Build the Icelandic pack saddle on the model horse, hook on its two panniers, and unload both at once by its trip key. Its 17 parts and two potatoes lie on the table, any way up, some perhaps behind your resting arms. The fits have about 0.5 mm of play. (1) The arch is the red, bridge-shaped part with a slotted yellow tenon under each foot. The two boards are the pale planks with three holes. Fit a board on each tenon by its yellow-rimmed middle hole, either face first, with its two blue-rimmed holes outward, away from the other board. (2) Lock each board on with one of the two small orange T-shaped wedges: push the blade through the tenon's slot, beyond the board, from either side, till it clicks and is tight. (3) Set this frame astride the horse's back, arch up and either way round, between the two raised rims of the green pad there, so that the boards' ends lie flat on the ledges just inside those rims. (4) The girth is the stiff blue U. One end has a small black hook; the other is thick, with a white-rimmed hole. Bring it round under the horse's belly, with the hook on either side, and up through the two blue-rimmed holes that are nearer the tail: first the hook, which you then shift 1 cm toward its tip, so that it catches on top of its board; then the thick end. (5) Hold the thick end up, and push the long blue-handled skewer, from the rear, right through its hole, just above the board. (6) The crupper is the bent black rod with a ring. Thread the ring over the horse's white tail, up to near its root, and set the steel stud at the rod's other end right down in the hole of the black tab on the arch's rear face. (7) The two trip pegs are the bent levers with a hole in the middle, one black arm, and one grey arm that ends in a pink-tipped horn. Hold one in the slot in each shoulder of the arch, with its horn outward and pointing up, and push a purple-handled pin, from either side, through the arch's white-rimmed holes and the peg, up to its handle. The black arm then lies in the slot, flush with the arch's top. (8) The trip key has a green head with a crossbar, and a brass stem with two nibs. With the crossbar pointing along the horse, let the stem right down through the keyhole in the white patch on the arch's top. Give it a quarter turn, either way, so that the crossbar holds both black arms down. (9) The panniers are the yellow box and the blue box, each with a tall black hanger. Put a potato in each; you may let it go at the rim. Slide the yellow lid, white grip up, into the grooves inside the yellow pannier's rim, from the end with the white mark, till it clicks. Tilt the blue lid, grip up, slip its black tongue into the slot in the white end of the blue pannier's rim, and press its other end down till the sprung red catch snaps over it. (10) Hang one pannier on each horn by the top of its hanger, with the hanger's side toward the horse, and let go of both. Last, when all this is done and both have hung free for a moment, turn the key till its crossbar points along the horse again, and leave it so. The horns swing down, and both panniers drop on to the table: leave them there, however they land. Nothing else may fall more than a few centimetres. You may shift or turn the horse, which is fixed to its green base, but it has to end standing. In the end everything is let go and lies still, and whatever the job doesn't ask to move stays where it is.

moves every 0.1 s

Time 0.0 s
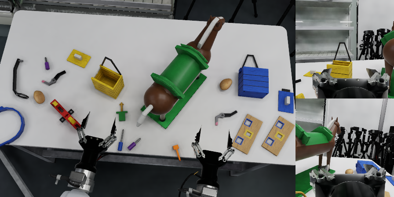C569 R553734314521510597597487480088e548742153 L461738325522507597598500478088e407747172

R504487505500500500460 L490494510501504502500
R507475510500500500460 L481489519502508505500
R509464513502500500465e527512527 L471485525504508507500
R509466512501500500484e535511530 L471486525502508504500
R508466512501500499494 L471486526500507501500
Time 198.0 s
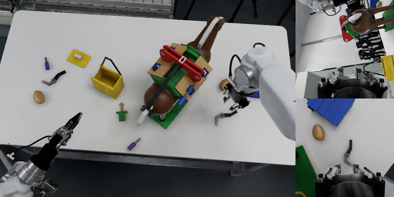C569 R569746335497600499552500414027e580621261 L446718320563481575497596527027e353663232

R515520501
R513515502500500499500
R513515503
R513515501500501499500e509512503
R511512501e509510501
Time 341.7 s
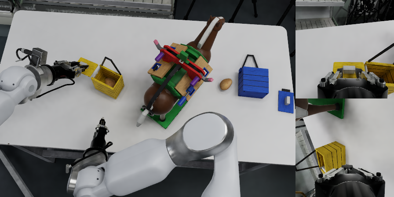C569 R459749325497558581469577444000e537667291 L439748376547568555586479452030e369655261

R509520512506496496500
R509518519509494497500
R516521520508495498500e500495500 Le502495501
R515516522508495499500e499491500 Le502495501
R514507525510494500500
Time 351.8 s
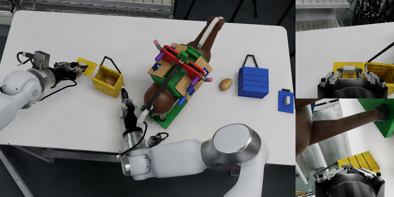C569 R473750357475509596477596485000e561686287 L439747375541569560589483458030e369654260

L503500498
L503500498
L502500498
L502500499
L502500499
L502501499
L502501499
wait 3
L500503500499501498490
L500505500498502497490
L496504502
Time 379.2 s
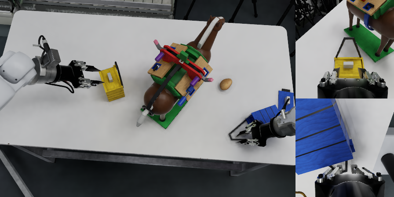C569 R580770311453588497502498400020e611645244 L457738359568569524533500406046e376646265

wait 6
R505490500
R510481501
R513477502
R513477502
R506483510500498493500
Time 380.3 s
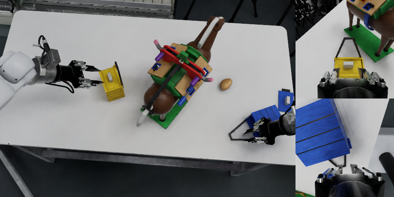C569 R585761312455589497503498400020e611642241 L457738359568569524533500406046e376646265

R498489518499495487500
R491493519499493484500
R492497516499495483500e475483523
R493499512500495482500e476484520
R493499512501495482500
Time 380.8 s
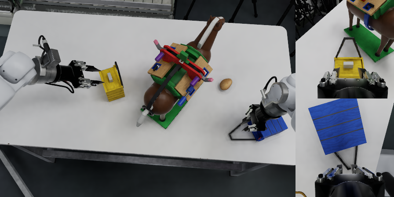C569 R583759320484598493510494401020e600633252 L457738359568569524533500406046e376646265

R495500509502495482500
R497499509503495482500
R499499506503495483500
R501499506503495483500
R503498505504495483500
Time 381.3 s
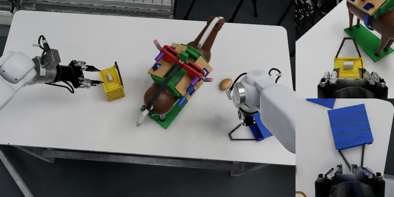C569 R583758325517599498516495401020e586625260 L457738359568569524533500406046e376646265

R502497505505494483500
R503497504505494483500
R504497504505493483500
R505496504505493484500
R504497503505492484500
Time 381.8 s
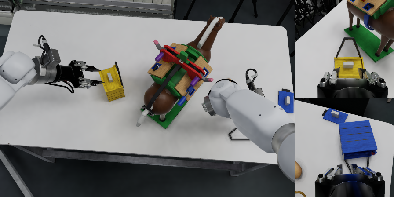C569 R585755329546588511526499403020e572620266 L457738359568569524533500406046e376646265

R505497504506491484500
R504497503505491485500
R503499499502495492500
R500501498
hold
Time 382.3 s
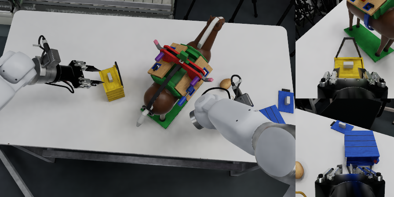C569 R586754330558579521535499406020e564620270 L457738359568569524533500406046e376646265

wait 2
R508510503
R514518505
R514518503
R510514504e494508508
R508512505e492507507
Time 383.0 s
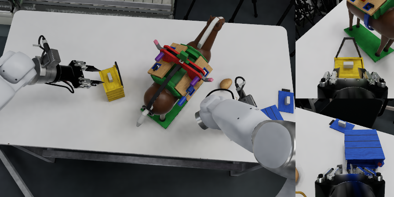C569 R591761332557579521535499406020e565624272 L457738359568569524533500406046e376646265

R508510504
R507508503
R506507502
R504504501
R503504501
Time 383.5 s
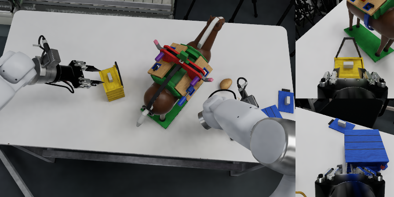C569 R594764333558579521535499406020e565627274 L457738359568569524533500406046e376646265

R503506502e495504504
R505507502e495505504
R504505502
R502502501500500500480
R500501501500500500480
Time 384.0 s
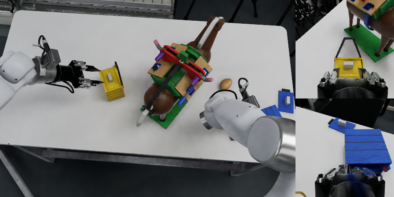C569 R596766333558579521535499406008e564628275 L457738359568569524533500406046e376646265

R500501501500500500488
hold
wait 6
R499490499
R499479499
R501470501
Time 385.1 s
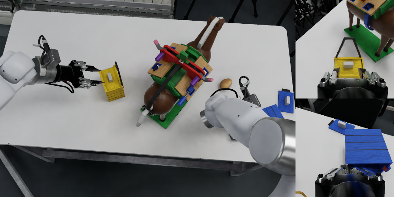C569 R595762333557579520535499406004e564625273 L457738359568569524533500406046e376646265

R502469502
R502472506501503506497
R502474511501506513497
R504477514502508516497
R503481515503508517497
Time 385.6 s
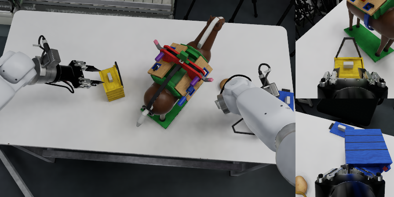C569 R595751335543589516527505404004e573618264 L457738359568569524533500406046e376646265

R502485513502508517497
R502486512502508517497
R501487512502508517497
R502488511502508517497
R502489511502508517497
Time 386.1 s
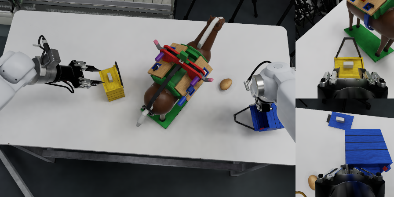C569 R595748339514598514511513401004e587621256 L457738359568569524533500406046e376646265

R502490510502508518497
R501491510502508517497e527518488
R502492509501508517497
R500492509501508518497
R502492509502508517497
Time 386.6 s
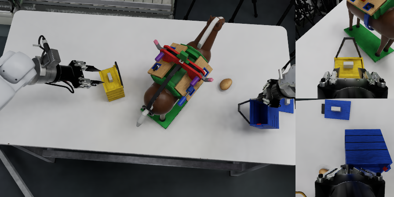C569 R595745342484597516492515401004e599630250 L457738359568569524533500406046e376646265

R502493509501508517497
R501493508501508517497
R502493509501508517497
R502493508501508518497
R502494508501508517497
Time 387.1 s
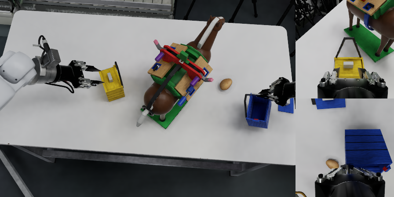C569 R594742345456587522474511404004e607641249 L457738359568569524533500406046e376646265

R502495508501508517497
R501496508501507517497
R502497508501508517497
R502499509501508517497
R501501510501508518497
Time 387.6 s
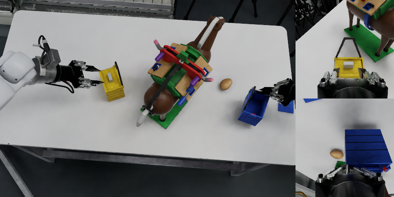C569 R593742349434568531460502409004e610653249 L457738359568569524533500406046e376646265

R503505507500505510497
R505508502
R500504502
R498504502
R499504502
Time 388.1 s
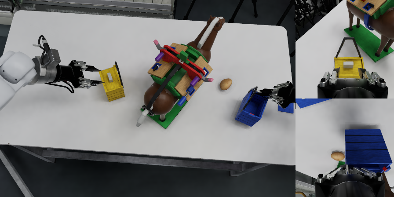C569 R594746349431565532457499410004e610659251 L457738359568569524533500406046e376646265

R499504503
R499502503
R500500502
R500497503
R500496503
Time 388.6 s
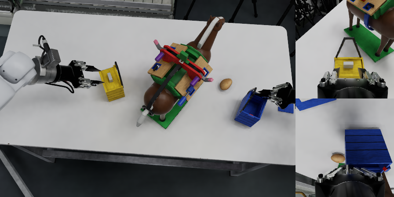C569 R594748350431565532457499410004e610660252 L457738359568569524533500406046e376646265

R499496502
R499497502
R499497501
R499498501
hold
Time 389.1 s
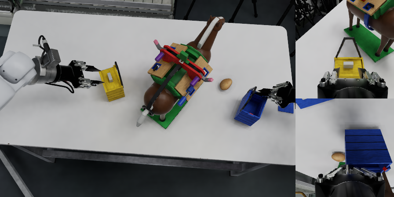C569 R594747350431565533457500410004e610660252 L457738359568569524533500406046e376646265

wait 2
R500503499
R501506499
R501508499
R501508500
R500506501
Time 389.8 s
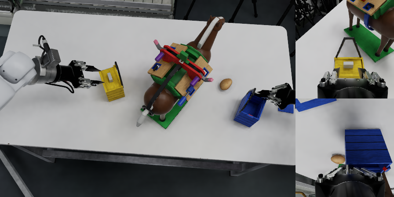C569 R594750350431565532457499410004e610661252 L457738359568569524533500406046e376646265

R501504501500500500520
R501502501500500500520
R501501500500500499517
R501502499500500499505
R501502499
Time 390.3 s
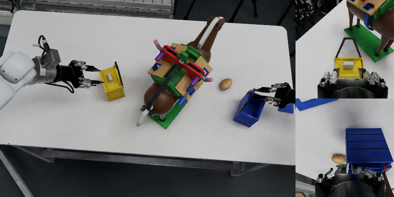C569 R594750350431565533457500410023e610661253 L457738359568569524533500406046e376646265

R501502498
R501502498
hold
hold
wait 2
R508493497
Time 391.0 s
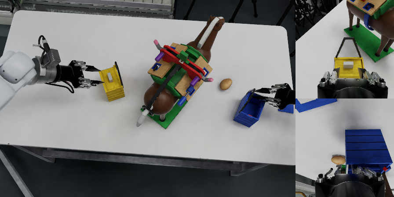C569 R594750350431565533457500410023e610661252 L457738359568569524533500406046e376646265

R515486494
R521482493
R521482492
R513477504503502495500
R506472516506504490500
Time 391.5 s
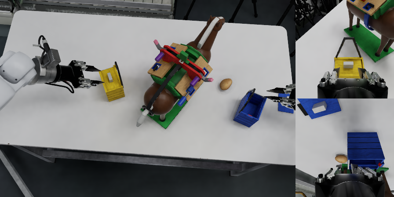C569 R603741348436568536455505411023e612657248 L457738359568569524533500406046e376646265

R489469525507498488540
R481475526505492486540
R477482527503489485532
R478486525503488485513
R481491522502487485500
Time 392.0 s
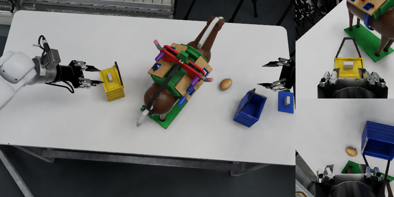C569 R594731361450581532473521406066e604645255 L457738359568569524533500406046e376646265

R480493521500487486500
R481497519499487486500
R482500518499487486500
R483502516499487486500
R483504514498487486500
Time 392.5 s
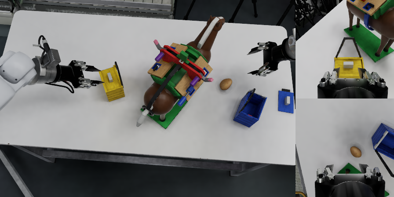C569 R584730370466592520503522402066e588643270 L457738359568569524533500406046e376646265

R484508511497487486500
R484510510497487486500
R486515505497487486500
R487519503497487486500
R489527497496489487500
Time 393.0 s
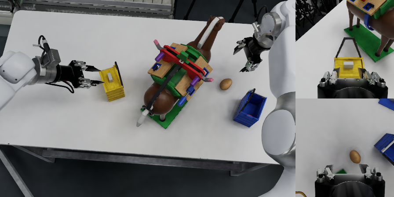C569 R577737374487599508530512405066e573646280 L457738359568569524533500406046e376646265

R490532492496491489500
R494529489496493491500
R496524489496495495500
R498520490498497497500e503505500
R500518491e506503499
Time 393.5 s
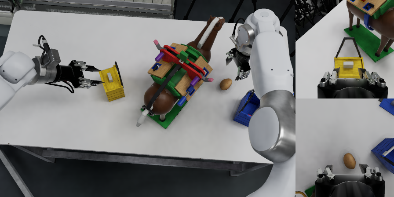C569 R575750370498600502540503408066e569647282 L457738359568569524533500406046e376646265

R496515492498499500500
R498510494
R500509495
R500508496499500499500
R500507496
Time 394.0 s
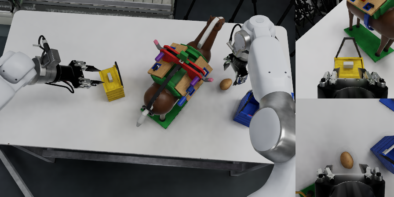C569 R574754367499600501541501409066e570648282 L457738359568569524533500406046e376646265

R499508496499499499500
R499509496
R499506497e505503499
R499504498e506502499
R498501499
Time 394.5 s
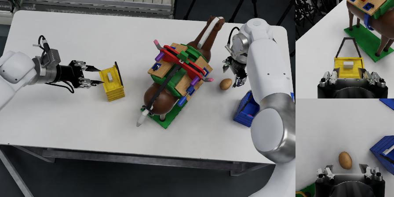C569 R574756366500600500542500409066e570649282 L457738359568569524533500406046e376646265

hold
hold
hold
R501510500
R501517501500501499500
R500519500
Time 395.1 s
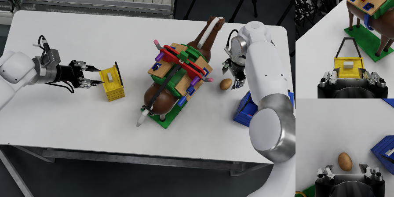C569 R574761366500600500541500409066e570651282 L457738359568569524533500406046e376646265

R499509501
R501507501
R501508502
R500510500
R500509500500501500500
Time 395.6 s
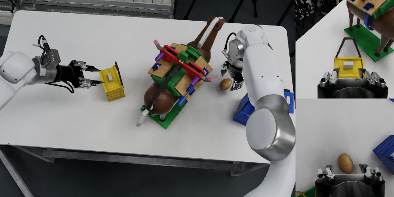C569 R575765366501600500540499409066e570654283 L457738359568569524533500406046e376646265

R500507501e504509500
R499507501e504509500
R498507500
R500505500
R500502501500500500460
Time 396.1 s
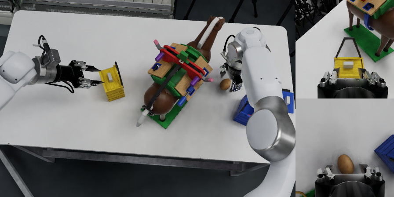C569 R575768366501600499540499408061e571657284 L457738359568569524533500406046e376646265

R500500501500500500460
R499500500500500500460
R498501500500499501460
R498501500500499501461
R499500500500500500461
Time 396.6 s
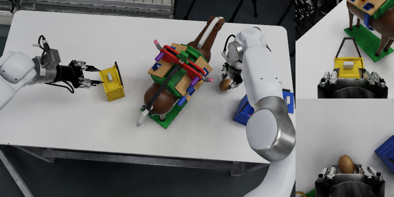C569 R575768366500600499540499408040e571657284 L457738359568569524533500406046e376646265

hold
hold
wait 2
R499490500
R499479500
R501471502
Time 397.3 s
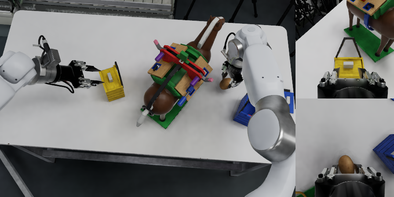C569 R574763366501600499540499409040e571654283 L457738359568569524533500406046e376646265

R502471501
R515470502501501501490
R528467503
R543464502502502502490
R545462500502503503490
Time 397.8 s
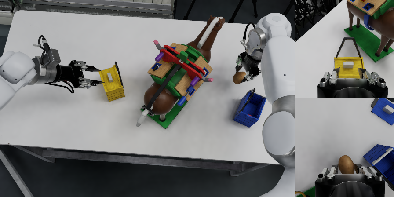C569 R585748365498600500540501408040e577649279 L457738359568569524533500406046e376646265

R542469495502503503490
R534477492503502503490
R530481488502502504490
R519488491
R517491486501501502490
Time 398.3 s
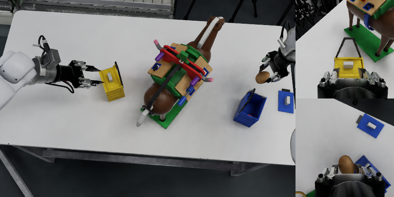C569 R600739361492600503537506407040e587645271 L457738359568569524533500406046e376646265

R518490479501500504490
R527489473502502505490e534491469
R518493469502502506490e537491463
R506494467503501508490
R501496474502500506490
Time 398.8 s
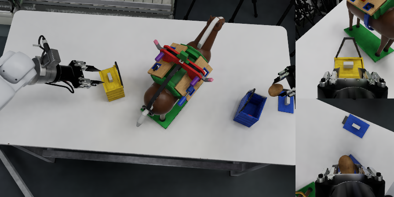C569 R608735346482598508534513407040e602640254 L457738359568569524533500406046e376646265

R492497475502500507490
R484498474503499509490
R488498478503500507490
R485499489502500505490e514507481
R480497498502499505490e509508490
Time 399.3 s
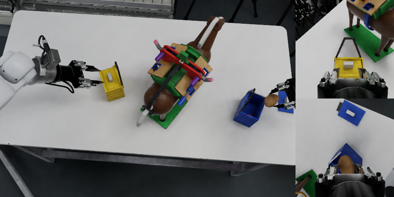C569 R601734338471595513532522408040e611640241 L457738359568569524533500406046e376646265

R482498499502499505490
R487500499501500503490
R490499499501500503490
R490497501
R493498500501500502490
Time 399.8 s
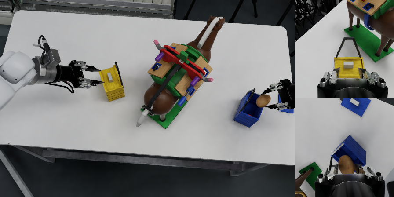C569 R595734337466593514531525408040e612642239 L457738359568569524533500406046e376646265

R492497501e505507496
R493498501501500502490e505508496
R493499500
R497500499
hold
